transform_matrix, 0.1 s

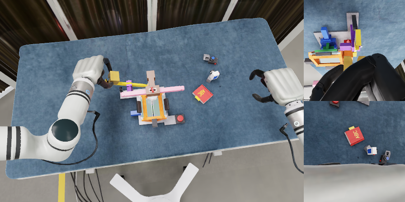R 370 -361 177, 31 47 -83, 92 9 39, 46, tips -20 92 116, -35 129 136, -30 86 77, -42 86 60, -61 81 54. L 470 103 178, 5 -60 -80, 100 -2 7, 35, tips 11 92 115, 33 121 142, 31 83 84, 45 84 67, 61 81 58. Camera 147 10 760, 35 -5 -93, -14 -99 0
right matrix: -0.256 0.916 0.310 0.370 0.880 0.088 0.467 -0.361 0.401 0.392 -0.828 0.177; gripper: 0.046; thumb: -0.020 0.092 0.116; index: -0.035 0.129 0.136; middle: -0.030 0.086 0.077; ring: -0.042 0.086 0.060; little: -0.061 0.081 0.054
left matrix: 0.059 0.997 0.047 0.470 0.803 -0.020 -0.596 0.103 -0.593 0.073 -0.802 0.178; gripper: 0.035; thumb: 0.011 0.092 0.115; index: 0.033 0.121 0.142; middle: 0.031 0.083 0.084; ring: 0.045 0.084 0.067; little: 0.061 0.081 0.058

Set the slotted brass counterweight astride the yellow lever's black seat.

right matrix: -0.257 0.915 0.310 0.370 0.879 0.089 0.468 -0.361 0.400 0.393 -0.828 0.177; gripper: 0.053; thumb: -0.020 0.093 0.115
left matrix: 0.042 0.999 -0.005 0.477 0.813 -0.037 -0.581 0.100 -0.581 0.021 -0.814 0.177; gripper: 0.000
